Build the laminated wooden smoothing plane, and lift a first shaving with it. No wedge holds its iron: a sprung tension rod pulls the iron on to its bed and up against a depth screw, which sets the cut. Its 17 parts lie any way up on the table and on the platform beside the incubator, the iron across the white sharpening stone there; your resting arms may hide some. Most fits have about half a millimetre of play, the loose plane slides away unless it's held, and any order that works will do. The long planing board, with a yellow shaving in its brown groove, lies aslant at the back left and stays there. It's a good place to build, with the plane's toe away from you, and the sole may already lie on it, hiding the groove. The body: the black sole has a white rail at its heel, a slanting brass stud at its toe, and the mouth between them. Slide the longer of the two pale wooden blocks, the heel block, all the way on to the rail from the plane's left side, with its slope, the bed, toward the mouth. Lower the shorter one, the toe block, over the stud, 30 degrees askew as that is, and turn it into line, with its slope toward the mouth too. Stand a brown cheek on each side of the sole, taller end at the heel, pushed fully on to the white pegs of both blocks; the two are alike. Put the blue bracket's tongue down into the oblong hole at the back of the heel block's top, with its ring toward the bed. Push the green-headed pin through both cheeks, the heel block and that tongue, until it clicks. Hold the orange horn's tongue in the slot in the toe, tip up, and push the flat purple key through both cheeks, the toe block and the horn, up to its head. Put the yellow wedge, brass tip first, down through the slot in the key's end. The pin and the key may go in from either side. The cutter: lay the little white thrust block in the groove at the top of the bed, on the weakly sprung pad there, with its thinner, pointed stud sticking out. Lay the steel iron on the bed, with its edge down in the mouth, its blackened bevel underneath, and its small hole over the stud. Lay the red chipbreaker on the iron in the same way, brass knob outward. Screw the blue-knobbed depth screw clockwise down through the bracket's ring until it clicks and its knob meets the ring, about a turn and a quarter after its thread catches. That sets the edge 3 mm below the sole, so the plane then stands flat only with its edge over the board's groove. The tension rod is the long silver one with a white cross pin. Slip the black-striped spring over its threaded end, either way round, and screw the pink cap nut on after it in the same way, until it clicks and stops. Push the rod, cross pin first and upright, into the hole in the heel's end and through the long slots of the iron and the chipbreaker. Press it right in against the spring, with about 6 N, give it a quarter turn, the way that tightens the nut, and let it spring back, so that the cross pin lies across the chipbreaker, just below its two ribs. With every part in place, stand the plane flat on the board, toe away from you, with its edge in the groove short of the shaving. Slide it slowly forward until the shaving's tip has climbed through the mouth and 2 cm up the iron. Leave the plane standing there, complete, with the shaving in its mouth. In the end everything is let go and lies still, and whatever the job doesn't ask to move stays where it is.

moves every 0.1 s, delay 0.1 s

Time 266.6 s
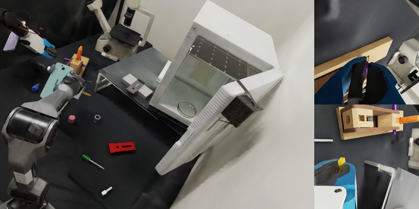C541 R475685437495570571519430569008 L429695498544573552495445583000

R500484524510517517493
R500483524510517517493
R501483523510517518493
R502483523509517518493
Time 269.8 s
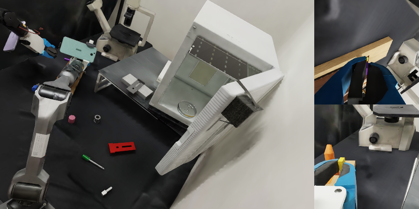C541 R466681498507529595600499493008 L429695498544573552495445583000

R502501506503501499493
R502500505
R502497504
R502494504503501499493
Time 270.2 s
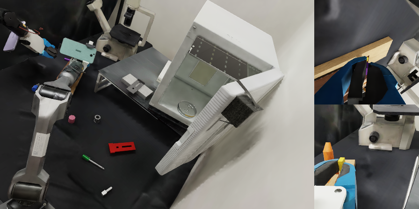C541 R466684499507530595600499493008 L429695498544573552495445583000

R502493504503501499493
R503494503503501499493
R503495503
R503496502
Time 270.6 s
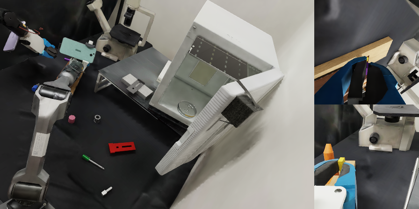C541 R466682500507528596600499493008 L429695498544573552495445583000

R502498501
hold
hold
hold
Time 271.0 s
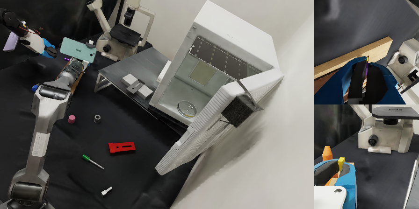C541 R466682500508527596600498492008 L429695498544573552495445583000

hold
R498502500
R497503500499499500493
R495503500
R494504500498499501493
R494503500
R495503499
R496503499
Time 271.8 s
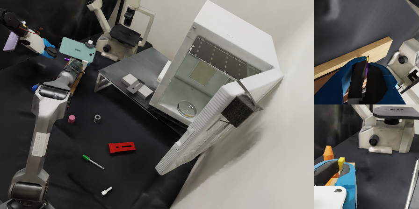C541 R466682500508527596600498493008 L429695498544573552495445583000

R497504499
R497503499
R497503499
R498503499
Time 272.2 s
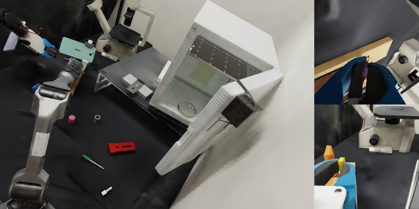C541 R465682500507528596600498493008 L429695498544573552495445583000

R499502499
hold
hold
hold
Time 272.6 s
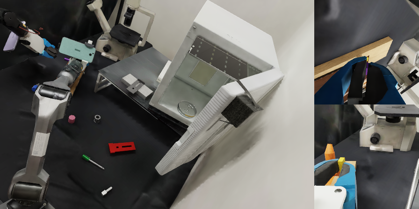C541 R465683500507529596600499493008 L429695498544573552495445583000

R500501500
R500503500
R499505500
R500507500
R500509500
R500508500
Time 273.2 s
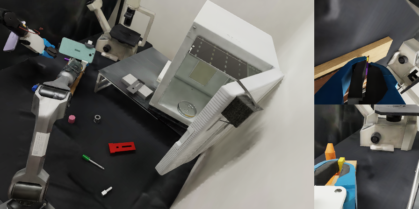C541 R464684500506529595600499493008 L429695498544573552495445583000

R501506500
R501506500
R501506501
R501506502
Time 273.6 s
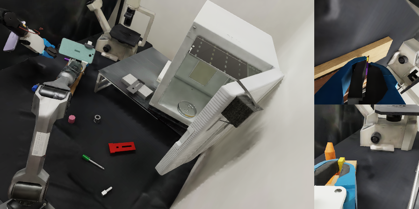C541 R464684500507528596600499493008 L429695498544573552495445583000

R501506503
R501506503
R501506502
R501505502
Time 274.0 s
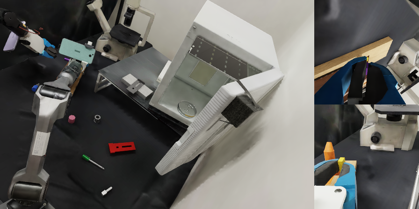C541 R464686501507529596600499493008 L429695498544573552495445583000

R501503501501500499493
R501503500
R501504500
R502505499
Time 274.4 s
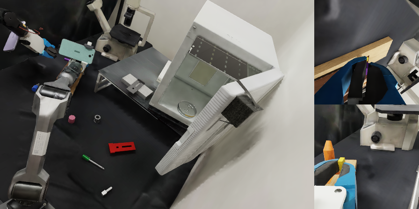C541 R464686501506528596600499494008 L429695498544573552495445583000

R501506499501500500493
R501507498
R501507498
R502507498
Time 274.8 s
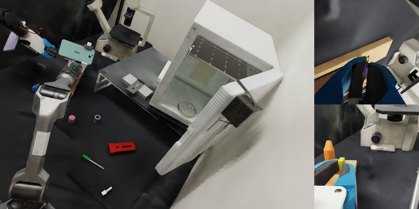C541 R464686501506527596600499494008 L429695498544573552495445583000

R502507498
R501507498
R501507498
R502507498
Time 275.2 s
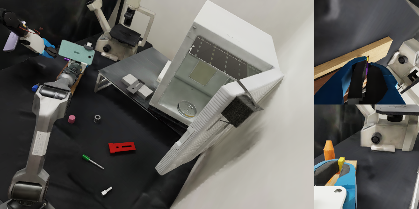C541 R464686501506526596600499494008 L429695498544573552495445583000

R501506499
R500506499
R500505499
R500505499
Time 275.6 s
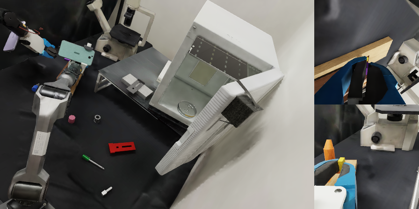C541 R464686501506527596600499494008 L429695498544573552495445583000

R500504500
R500502500
hold
hold
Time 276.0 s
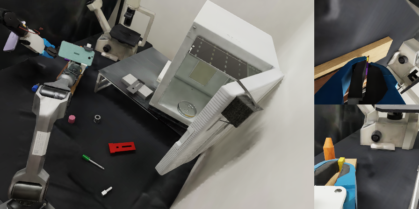C541 R464687501506527596600499494008 L429695498544573552495445583000

R500501500501500500493
hold
R500503500
R500504499502500500493
R500506499
R500508499503500500493
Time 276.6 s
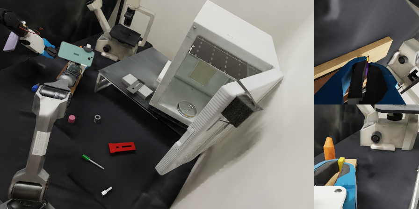C541 R464687501506525597600499494008 L429695498544573552495445583000

R499510499
R499511499
R499513499
R499514499500500500493
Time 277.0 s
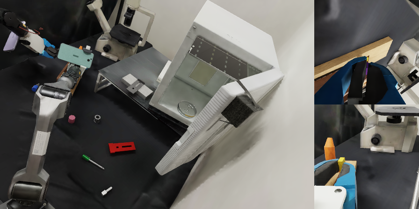C541 R464687501507522597600499494008 L429695498544573552495445583000

R500515499
R500515499
R499515498
R499515498
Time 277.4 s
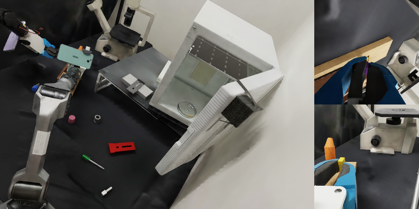C541 R464687501507519598600499493008 L429695498544573552495445583000

R499515498497499500493
R499514498497499500493
R499514498497499500493
R499514498497500500493
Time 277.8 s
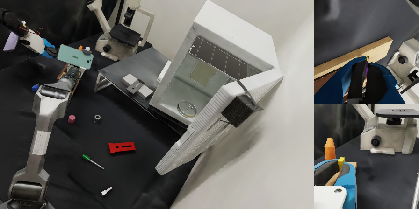C541 R464687501506519598600499494008 L429695498544573552495445583000

R499514498497500500493
R500514498497500500493
R501514498497500501493
R500514498497500501493
R499514498497500500493
R499514498497500500493
R500514497497500500493
R500514497497500500493
R500514497496500500493
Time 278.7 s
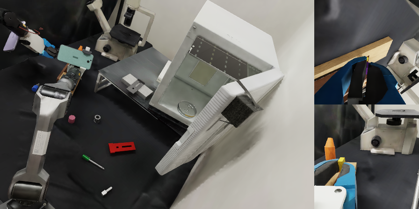C541 R464687501506518598600499494008 L429695498544573552495445583000

R500513496496500500493
R500513496496500500493
R500513496497500501493
R499512496497500500493
R499512496497500500493
R500511497496500500493
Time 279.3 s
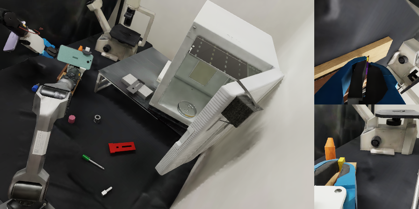C541 R464687501507518598600499494008 L429695498544573552495445583000

R500511497497500500493
R500511497497500500493
R499510497497500500493
R499510497497499500493
R500510497497499500493
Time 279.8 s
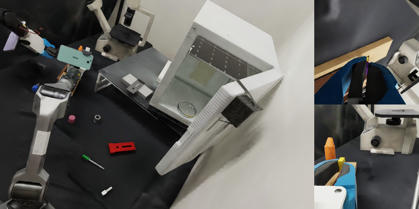C541 R464688501507518598600499493008 L429695498544573552495445583000

R499510497497500500493
R499510497497500500493
R499510497497499501493
R500510498497499502493
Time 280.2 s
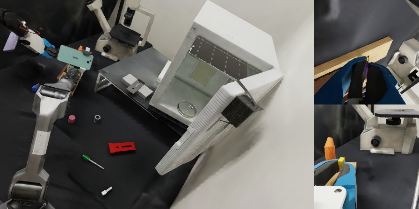C541 R464688500507518598600500493008 L429695498544573552495445583000

R500510498497499503493
R499510498497499503493
R500508498498499504493
R500507499498499504493
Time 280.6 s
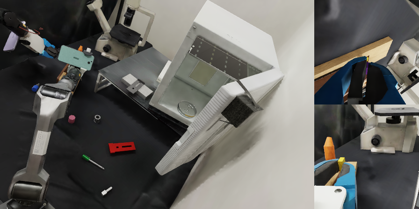C541 R465688500506519598600503494008 L429695498544573552495445583000

R500507499498499504493
R500507499498500503493
R499506499
R499505499
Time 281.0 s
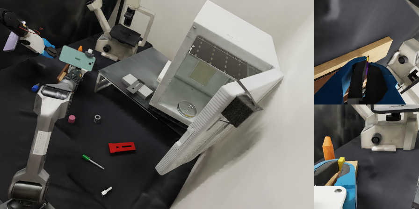C541 R465689500505519598600506494008 L429695498544573552495445583000

R499506499
R500505499
R499504499
R499504499
R499504499
R500504499
R500504499
R500504499
R500505499
R500507499498500500493
R500508499
R499510499497500501493
R499512499496499501493
R500514498495499500493
R499516498495499500493
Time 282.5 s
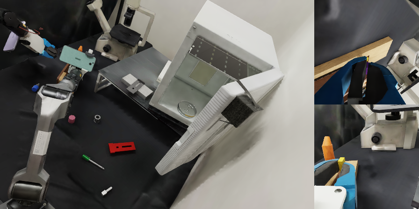C541 R465689500505520598599508494008 L429695498544573552495445583000

R499517498495500499493
R499519498494500500493
R499519498494500500493
R500519497494499499493
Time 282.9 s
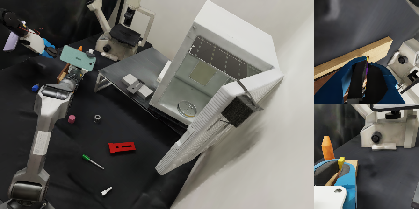C541 R465689500505521598599508493008 L429695498544573552495445583000

R499519497495499499493
R499519497495500499493
R499519497495500499493
R499519497495500499493
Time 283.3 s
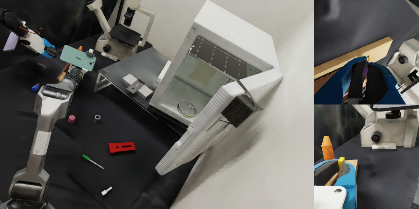C541 R465689500505521598599508493008 L429695498544573552495445583000

R500519497495499499493
R500519497495499499493
R499519497495499500493
R499519497495499499493
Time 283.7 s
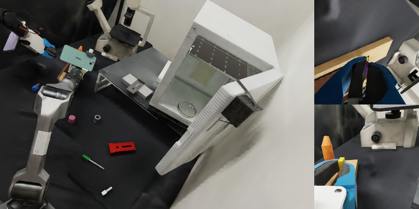C541 R465689500505521598599508493008 L429695498544573552495445583000

R499519497495499499493
R499517498495499499493
R499515498496500499493
R498513498497500499493
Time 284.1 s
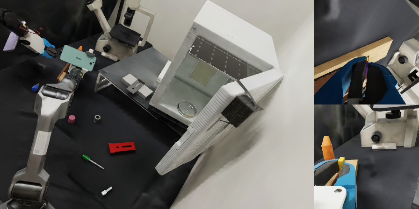C541 R465689500505521598599508494008 L429695498544573552495445583000

R499510499
R500507499498500499493
R500505500499499499493
R499502500
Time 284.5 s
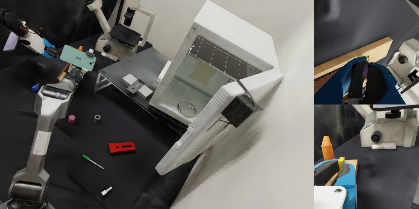C541 R465689500505521598599508493008 L429695498544573552495445583000

R499500501500499500493
R498497501
R498496501501500500493
R498493502502500499493
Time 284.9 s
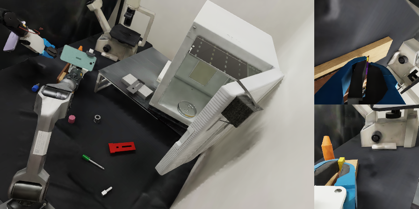C541 R465689500505521598599508494008 L429695498544573552495445583000

R499492502
R500493502
R499494502502500500514
R499494502502500500512
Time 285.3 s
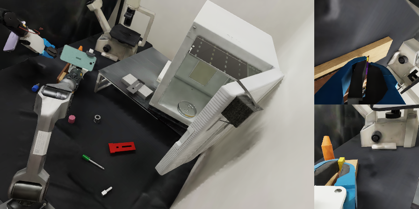C541 R465689500505522597599508493011 L429695498544573552495445583000

R500493502502500500508
R498487503503499499500
R499487503503499499500
R499488503503500499500
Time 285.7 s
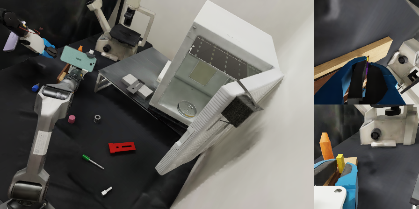C541 R465691500505523597599508493019 L429695498544573552495445583000

R498484496
R498481489
R497476481
R497471476503500500500
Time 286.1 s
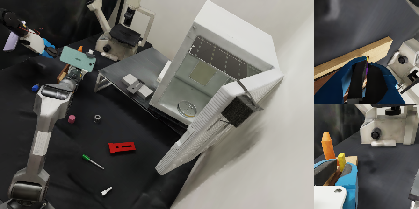C541 R465690497505524597600507493019 L429695498544573552495445583000

R498468477504500500500
R499465480505500500500
R500466490506500501500
R501467498507501501500
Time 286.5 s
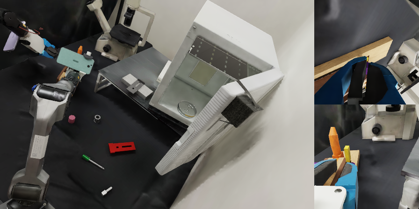C541 R464690489504528596600507494019 L429695498544573552495445583000

R501466503508501500500
R501466503508501500500
R501466504508500500500
R501466504508500501500
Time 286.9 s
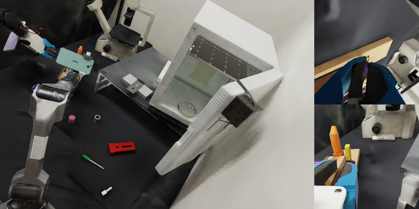C541 R464690488504528596600507494019 L429695498544573552495445583000

R502468505508501501500
R502471505507501500500
R502477504506501500500
R501484503504500500500
